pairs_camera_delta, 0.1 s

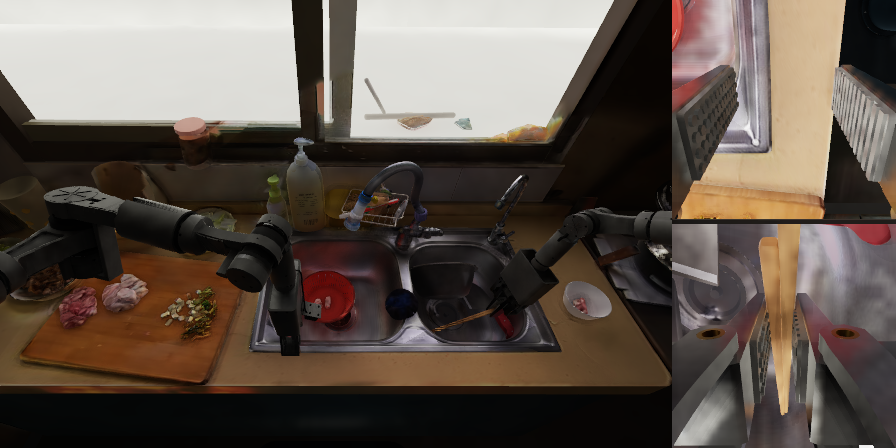R 422 229 852, -16 70 70, 16 72 -68, 10. L -83 229 656, 0 68 73, 0 73 -68, 48. Base. Camera 938, 1 -68 -73

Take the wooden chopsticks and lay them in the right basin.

R: position x=-2 y=+8 z=+8 rotation rx=+0.5 ry=+1.5 rz=-1.3 grip=-7 | L: position x=+0 y=+0 z=+0 rotation rx=+0.0 ry=+0.0 rz=-0.1 grip=+2
